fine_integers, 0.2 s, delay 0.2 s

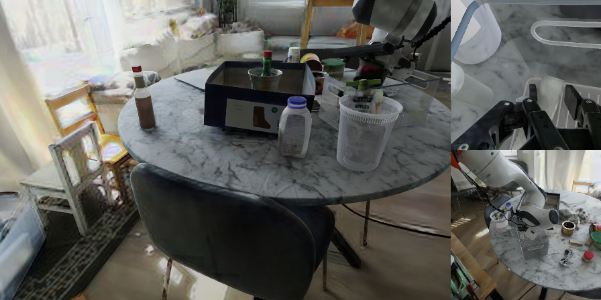R 488 -167 25, 4 70 -71, 90 -34 -28, 37. Camera 284 565 358, 57 -65 -51, -76 -64 -3
48768,-16722,2462,-20862,-12741,-5693,3725

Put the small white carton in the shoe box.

49391,-17403,2287,-22175,-12891,-5820,3739
